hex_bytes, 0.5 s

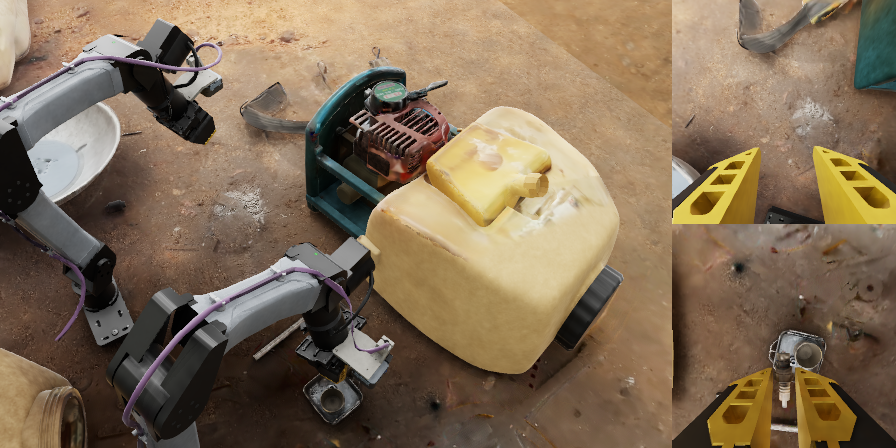R 12 899 378, 25 94 -22, -61 -2 -79, 18. L -268 788 812, 25 91 32, 78 1 -63, 47. Camera 986, 0 80 60, 100 0 0

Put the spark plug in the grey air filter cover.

7C18068FE8097FF801FFF8008008008008008007EC
